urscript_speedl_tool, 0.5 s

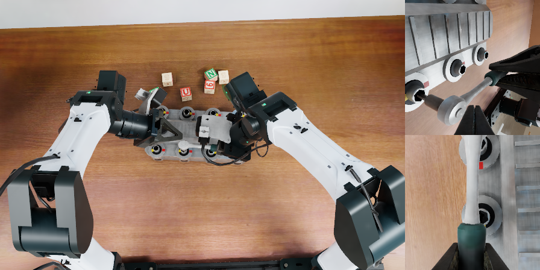R 35 780 259, -43 90 -3, 11 9 99, 19. L -72 749 282, 83 56 -1, 56 -83 -5, 0. Camera 892, -1 94 35, 100 1 0

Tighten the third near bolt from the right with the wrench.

speedl(in_tool([0.004, 0.002, -0.002, 0.00, 0.00, 0.00]), a=5) # right
rq_move(255) # right
speedl(in_tool([0.001, -0.002, -0.001, 0.00, 0.01, -0.01]), a=5) # left
rq_move(255) # left
